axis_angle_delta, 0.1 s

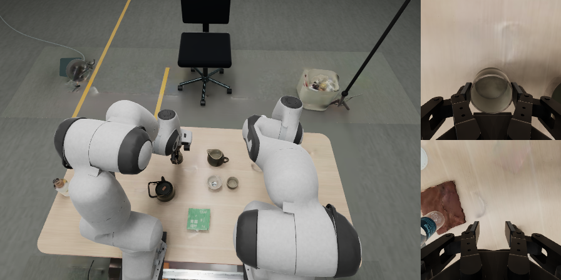R 338 -282 231, 0 0 -100, -95 32 0, 38. L 409 138 72, -2 -2 -100, -100 3 1, 54. Camera -178 -17 1121, 55 -1 -84, 0 -100 1

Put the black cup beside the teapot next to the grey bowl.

right position: 0.0 0.0 0.0; rotation: -0.27 0.80 0.53 0.1; gripper: 3.8
left position: -3.4 -2.5 0.8; rotation: 0.55 -0.61 0.57 1.7; gripper: 1.4
